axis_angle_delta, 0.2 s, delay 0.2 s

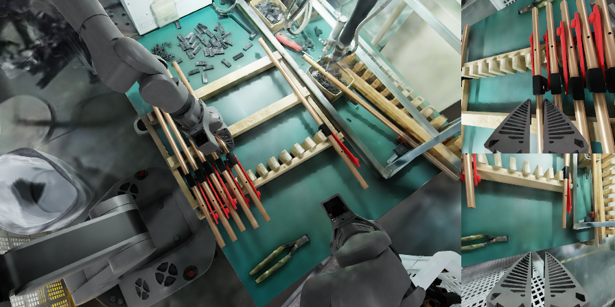R 606 -340 171, 36 -1 -93, 93 -3 36, 26. L 473 20 64, 29 -30 -91, -94 6 -33, 26. Camera 353 -215 850, 15 25 -96, 86 -51 0

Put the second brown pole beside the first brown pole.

right position: 0.0 0.0 0.0; rotation: -0.05 0.36 0.93 0.1; gripper: 2.7
left position: 0.0 0.0 -0.1; rotation: -0.11 -0.99 -0.10 1.5; gripper: 1.3
